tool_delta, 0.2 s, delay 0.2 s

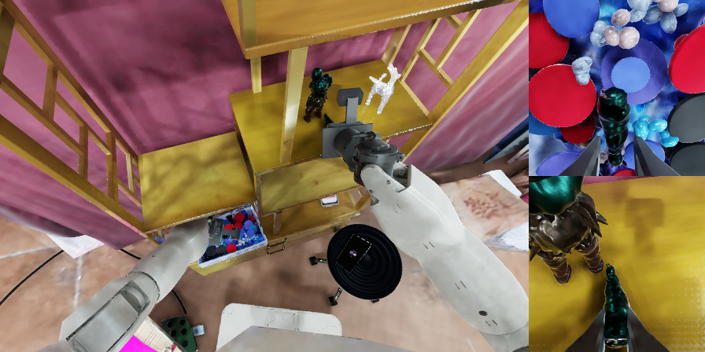R 158 491 385, -10 58 81, 99 0 12, 16. L -196 1068 290, 5 99 8, -11 9 -99, 26. Base. Head 6 62. Camera 1116, 0 88 47, 100 0 0

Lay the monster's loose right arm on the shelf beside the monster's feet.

R501500501500500500496 L501498505499500500502 B500500500 E500500
